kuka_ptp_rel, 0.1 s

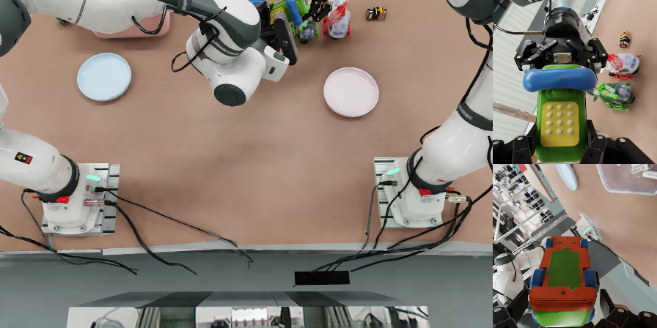R joints 20 25 -7 -109 72 78 -12, 422 -149 290, -57 81 -12, -44 -42 -79, 89. L joints -18 28 -54 -116 115 120 -66, 402 -97 274, 87 -34 -35, -47 -37 -80, 61. Camera -242 -14 1030, 28 0 -96, -2 -100 -1

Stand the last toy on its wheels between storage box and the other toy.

R: PTP_REL {A1 -1.16, A2 0.75, A3 -0.62, A4 1.59, A5 -0.78, A6 -1.66, A7 0.16}
R: GRIP(89.0)
L: GRIP(20.4)
